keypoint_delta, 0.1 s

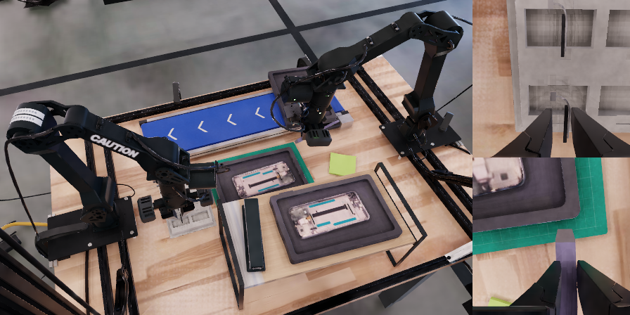R 193 799 677, -13 99 0, -15 -1 99, 9. L -148 849 449, 0 100 0, 95 0 30, 10. Camera 894, 0 80 60, 100 0 0

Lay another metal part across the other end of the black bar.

R500500500498500509501500491 L504498501490500497510500503
